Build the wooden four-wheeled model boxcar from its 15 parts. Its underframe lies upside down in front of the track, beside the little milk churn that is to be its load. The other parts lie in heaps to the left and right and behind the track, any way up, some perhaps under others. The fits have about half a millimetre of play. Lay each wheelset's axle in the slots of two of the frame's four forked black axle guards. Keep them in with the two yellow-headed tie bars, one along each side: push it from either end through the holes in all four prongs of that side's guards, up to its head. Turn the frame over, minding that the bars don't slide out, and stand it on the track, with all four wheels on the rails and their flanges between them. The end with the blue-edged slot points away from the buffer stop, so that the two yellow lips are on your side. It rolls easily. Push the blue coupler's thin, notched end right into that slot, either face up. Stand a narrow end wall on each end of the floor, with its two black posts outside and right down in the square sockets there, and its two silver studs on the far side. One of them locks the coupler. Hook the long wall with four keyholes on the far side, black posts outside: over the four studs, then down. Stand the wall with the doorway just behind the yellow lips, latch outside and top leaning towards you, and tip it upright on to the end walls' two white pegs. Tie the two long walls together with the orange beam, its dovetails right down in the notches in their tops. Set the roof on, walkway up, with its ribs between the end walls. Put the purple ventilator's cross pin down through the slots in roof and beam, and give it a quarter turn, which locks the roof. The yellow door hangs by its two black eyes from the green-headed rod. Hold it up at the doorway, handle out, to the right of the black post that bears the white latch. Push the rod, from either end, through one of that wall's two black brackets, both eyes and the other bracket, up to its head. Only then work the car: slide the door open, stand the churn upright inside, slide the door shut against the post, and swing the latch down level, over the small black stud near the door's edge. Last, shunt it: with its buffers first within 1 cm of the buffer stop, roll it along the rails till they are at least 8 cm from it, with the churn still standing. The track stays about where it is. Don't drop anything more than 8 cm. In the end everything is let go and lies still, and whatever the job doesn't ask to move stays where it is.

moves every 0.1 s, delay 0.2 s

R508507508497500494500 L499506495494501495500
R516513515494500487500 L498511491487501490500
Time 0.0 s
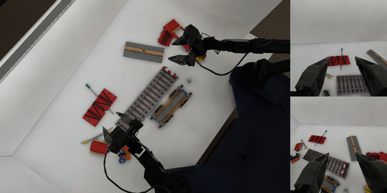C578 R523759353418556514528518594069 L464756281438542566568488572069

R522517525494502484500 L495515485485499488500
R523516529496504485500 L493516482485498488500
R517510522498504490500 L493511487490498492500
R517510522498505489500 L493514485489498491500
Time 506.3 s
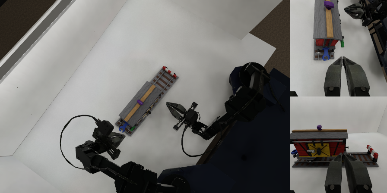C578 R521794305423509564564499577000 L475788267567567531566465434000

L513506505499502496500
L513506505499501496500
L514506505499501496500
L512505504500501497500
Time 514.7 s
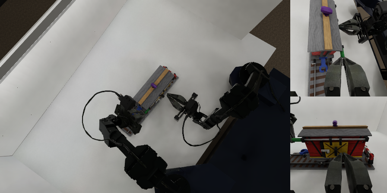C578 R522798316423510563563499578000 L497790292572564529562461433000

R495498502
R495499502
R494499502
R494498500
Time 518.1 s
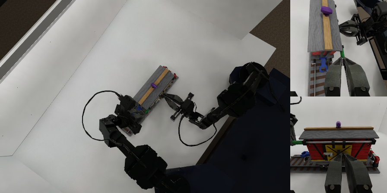C578 R519798315422509562563499578000 L497790292572564529562461433000

R514496495
R509497498
R508497499
R508497499
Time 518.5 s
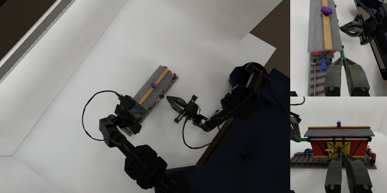C578 R522797312422509562562499578000 L497790292572564529562461433000

R509497499
R509497497
R509497498
R507497500
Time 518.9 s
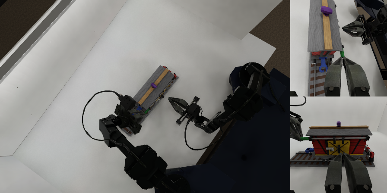C578 R525797310422509562562499578000 L497790292572564529562461433000

R505497502500500500540
R503498503500500500540
R502499504500501500540
R502499503500501500539
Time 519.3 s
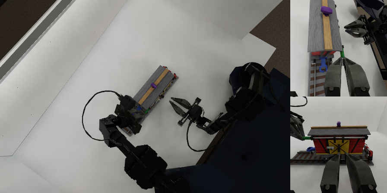C578 R526796310422509562562499578020 L497790292572564529562461433000

R502499503500500500526
R501499503500500500512
R501499502
hold
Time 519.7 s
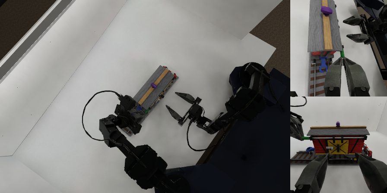C578 R526796310422509562562499578068 L497790292572564529562461433000

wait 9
L493501493501500504540
L486501486501499507540
L480505487502497513532
L475508490502495516512
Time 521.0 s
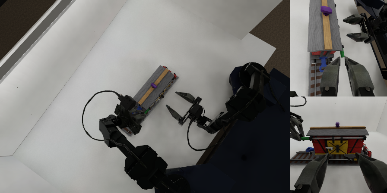C578 R527796310422509562562499578069 L497790291570565529563462432020

L476512496502495518500
L476514499502496518500
L483511499501497512500
L487511501501497511500
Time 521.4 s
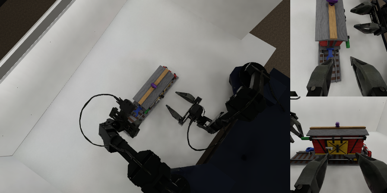C578 R527796310422509562562499578069 L489793289556576534571477434042

L490512502501497512500
L490512503501497512500
L496511503501498509500
L500511502501499506500
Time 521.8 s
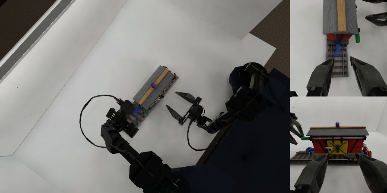C578 R527796310422509562562499578069 L484797291541583537577491437042

L501510502500499504500
L502510502500499504500
L502510501500499504500
L502510501500499503500
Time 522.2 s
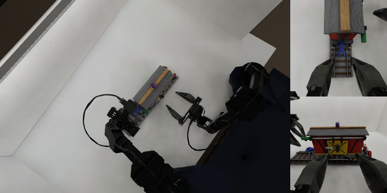C578 R527796310422509562562499578069 L483799292535585538578496437042

L502508500
L502506498
L501506497
L502505497
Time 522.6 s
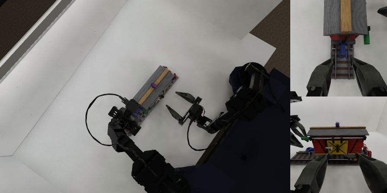C578 R527796310422509562562499578069 L483801293532586540578500438042

L501505497
L501505497
L501504497
L501502498
hold
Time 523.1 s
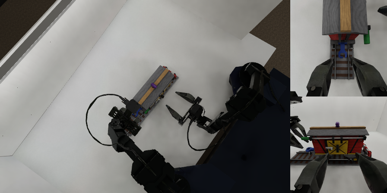C578 R527796310422509562562499578069 L484802293532586539578499438042

hold
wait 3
L501506502
L502510504
L503510504
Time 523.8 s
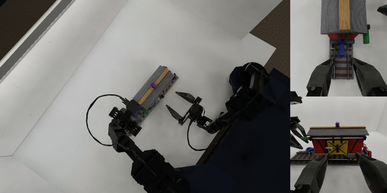C578 R527796310422509562562499578069 L484802292532586539578499438042

L504509505
L504508505
L504507504
L504506505
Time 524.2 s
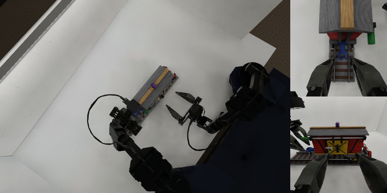C578 R527796310422509562562499578069 L484806293532586539579499438042

L504507505
L504507505
L503504504
L502502502
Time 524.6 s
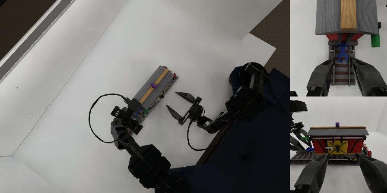C578 R527796310422509562562499578069 L485808295532586539579499438042

hold
hold
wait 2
L501500501500501500460
L501500501500501500460
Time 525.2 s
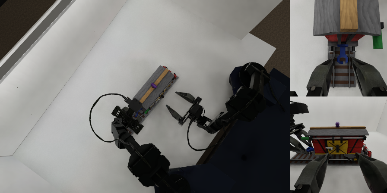C578 R527796310422509562562499578069 L486809295532586539579499438042

L500500501500500500473
L500500501500500500475
L500500501500500500475
L500500501500500500475
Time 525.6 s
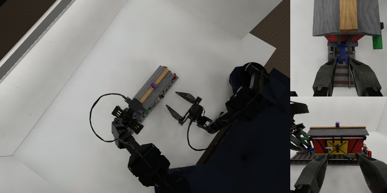C578 R527796310422509562562499578069 L486809295532586539578499438027

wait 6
L498500497
L496499495
L492499491
L489499487
L487499484
L486499483
L486499482
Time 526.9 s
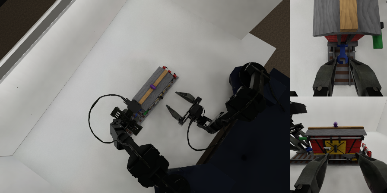C578 R527796310422509562562499578069 L484809293533586538578499437027

L487499482
L487500482
L487500482
L487499481
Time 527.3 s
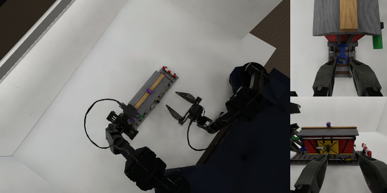C578 R527796310422509562562499578069 L480809288533586539578499437027

L487500482
L487500482
L488500484
L491500488
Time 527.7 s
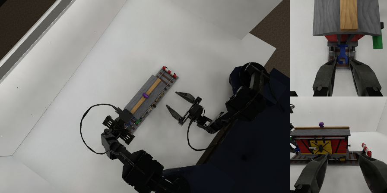C578 R527796310422509562562499578069 L476809283533586539578499437027

L492500490
L493499491
L492500490
L492500490
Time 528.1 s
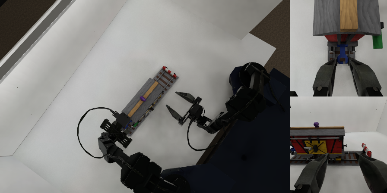C578 R527796310422509562562499578069 L474809280533586539578498438027

L493500491
L492499491
L494500493
L496499495
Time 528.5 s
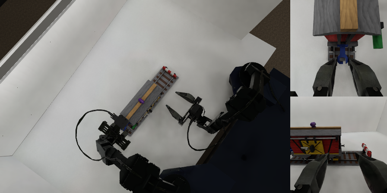C578 R527796310422509562562499578069 L472809278533586539578498437027

L498500497
L498500497
L498500497
L498500497
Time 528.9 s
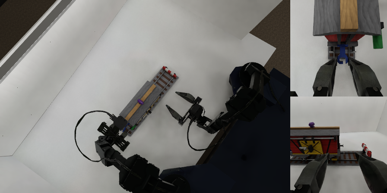C578 R527796310422509562562499578069 L472809277533586539578498438027

L498500498
hold
hold
L500500499500500501517
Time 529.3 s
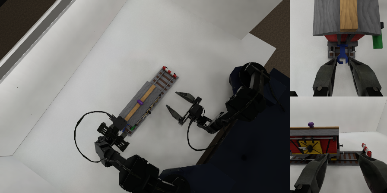C578 R527796310422509562562499578069 L471809276533586539578499438027

L500500500500500500517
L500499500500500500514
hold
hold
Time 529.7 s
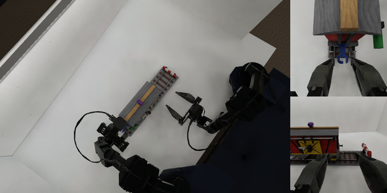C578 R527796310422509562562499578069 L471809276532586539578499438041

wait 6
L496490495
L492479491
L488469487
L485466486
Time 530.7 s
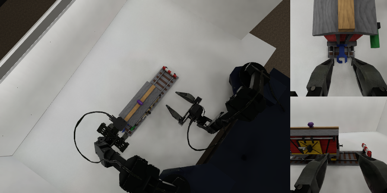C578 R527796310422509562562499578069 L471808275533586538578498437042

L486459487
L487454489
L491468494
L494484497
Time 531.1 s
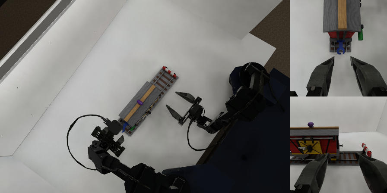C578 R527796310422509562562499578069 L467793270533586538578498437042

L497496500
L496498501
L496498501
L496498501
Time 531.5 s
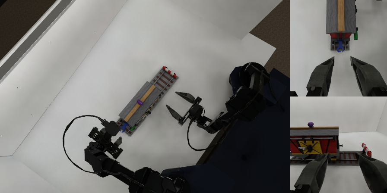C578 R527796310422509562562499578069 L466790269533586538578498437042

L497499501
L498499500
hold
hold
hold
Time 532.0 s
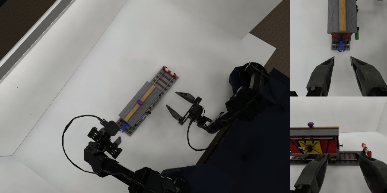C578 R527796310422509562562499578069 L466789269533586539578499437042

hold
hold
hold
hold
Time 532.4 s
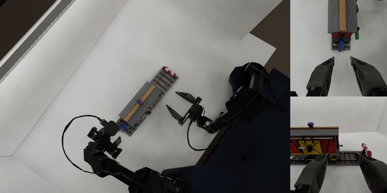C578 R527796310422509562562499578069 L465789269533586539578499437042

hold
hold
hold
hold
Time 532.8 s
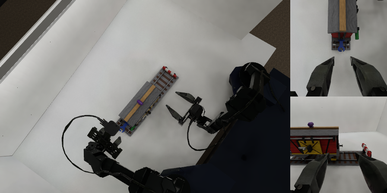C578 R527796310422509562562499578069 L466789269533586539578499437042

hold
hold
hold
hold
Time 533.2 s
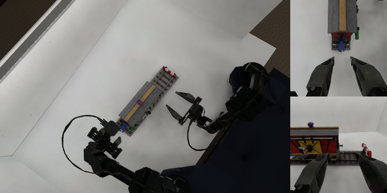C578 R527796310422509562562499578069 L466789269533586539578499437042

done
